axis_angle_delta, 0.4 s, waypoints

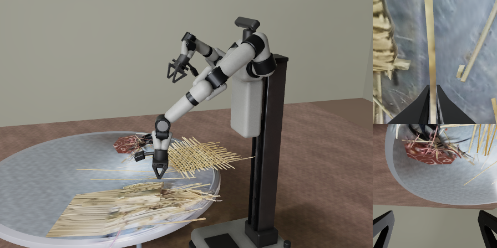R 280 -259 343, 56 -3 -83, 1 100 -2, 89. L 479 170 27, 7 -5 -100, -32 -95 2, 7. Camera 910 1703 847, -32 -88 -34, -94 34 0

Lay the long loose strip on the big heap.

right gripper: 8.9
left position: 1.3 1.7 6.1; rotation: 0.99 -0.06 0.15 1.4; gripper: 0.2
